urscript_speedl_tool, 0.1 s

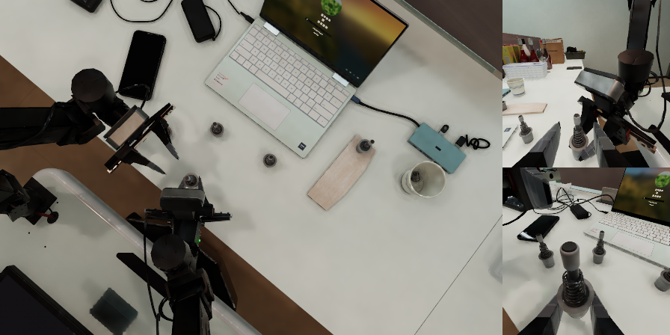R -122 803 69, 4 33 94, 100 1 -5, 26. L -156 720 97, 73 0 -68, -68 1 -73, 34. Camera 889, 0 99 12, 100 0 0

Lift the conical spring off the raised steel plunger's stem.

speedl(in_tool([0.078, 0.003, -0.026, 0.00, 0.00, 0.00]), a=5) # right
rq_move(255) # right
speedl(in_tool([-0.004, 0.005, 0.041, 0.00, 0.00, 0.00]), a=5) # left
rq_move(153) # left
